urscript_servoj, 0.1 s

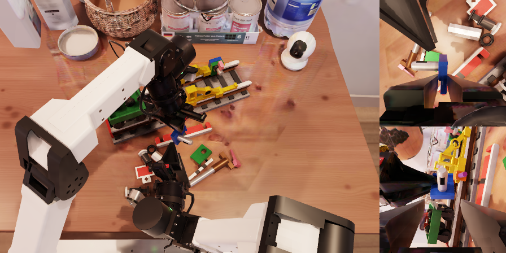R joints 71 113 48 39 74 -80, 267 16 116, 99 -3 -14, -14 -24 -96, 47. L joints -37 128 125 -86 17 -5, 323 11 128, -17 -24 -96, 47 83 -29, 12. Camera 3 -4 784, 45 -2 -90, 2 -100 3
servoj([1.2421, 1.9696, 0.8308, 0.6731, 1.2839, -1.4002]) # right
rq_move(117) # right
servoj([-0.6404, 2.2410, 2.1790, -1.4984, 0.3030, -0.0891]) # left
rq_move(221) # left

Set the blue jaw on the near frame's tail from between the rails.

servoj([1.2285, 1.9876, 0.8372, 0.7007, 1.2709, -1.4253]) # right
rq_move(114) # right
rq_move(255) # left
